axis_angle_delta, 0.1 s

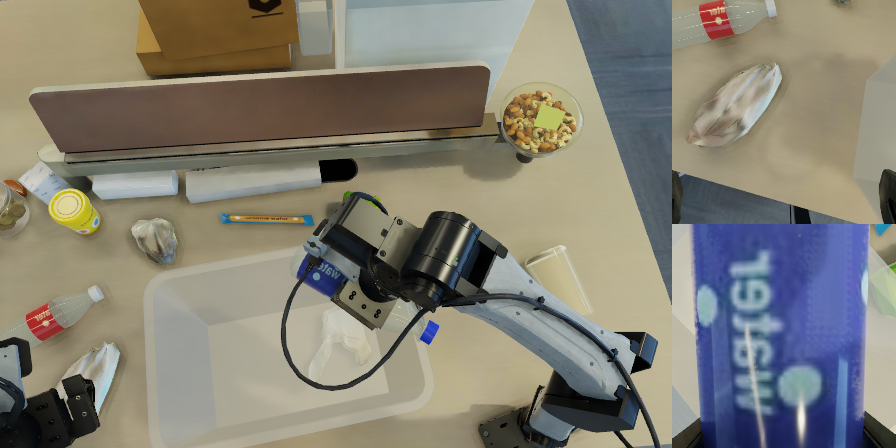R 275 -59 287, 21 25 -94, 62 -78 -6, 53. L 269 358 302, 46 1 -89, 1 -100 -1, 98. Camera 112 30 951, 37 -14 -92, -35 -94 0

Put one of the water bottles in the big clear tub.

right position: -0.7 3.8 0.7; rotation: 0.35 -0.19 0.92 6.2; gripper: 1.4
left position: 0.0 0.0 0.0
